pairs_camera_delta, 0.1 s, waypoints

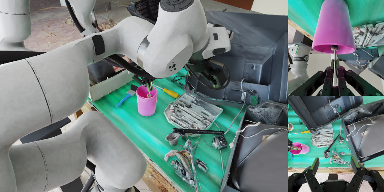R 195 -51 712, 38 40 83, 69 47 -54, 85. L 29 -38 1071, 34 93 -11, 88 -28 39, 5. Camera 865, 0 -74 -67

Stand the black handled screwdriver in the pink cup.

L: position x=+6 y=+8 z=+11 rotation rx=+1.4 ry=-0.1 rz=-0.8 grip=-5
